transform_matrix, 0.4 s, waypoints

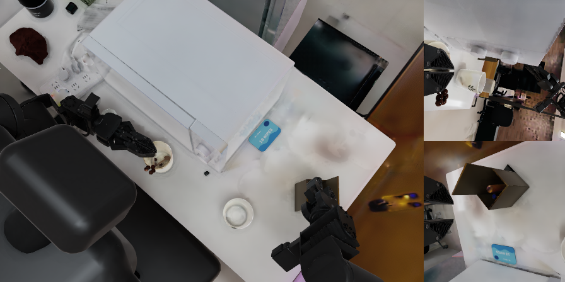R 438 -260 229, 53 23 -82, -6 97 23, 23. L 214 106 112, 33 -94 -10, -91 -35 21, 5. Camera 165 -182 1124, 18 19 -97, 72 -69 0
right matrix: -0.848 -0.065 0.526 0.438 0.068 0.971 0.228 -0.260 -0.525 0.229 -0.819 0.229; gripper: 0.023
left matrix: 0.228 -0.915 0.334 0.214 -0.024 -0.348 -0.937 0.106 0.973 0.206 -0.102 0.112; gripper: 0.005

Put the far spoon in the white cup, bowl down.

right matrix: -0.847 -0.066 0.527 0.438 0.067 0.971 0.228 -0.260 -0.527 0.228 -0.819 0.229
left matrix: 0.218 -0.915 0.339 0.217 -0.027 -0.353 -0.935 0.106 0.976 0.194 -0.102 0.124; gripper: 0.000
